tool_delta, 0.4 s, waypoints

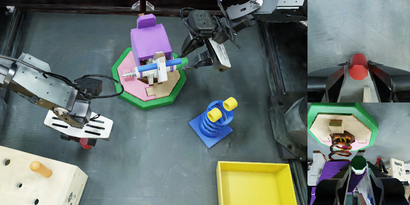R 101 560 390, -68 72 -15, 26 5 -96, 26. L -148 660 203, 0 100 -1, 98 0 -20, 26. Camera 699, 4 90 44, 100 -5 0

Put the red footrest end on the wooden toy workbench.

R500500500500500500474 L499494514502500499474
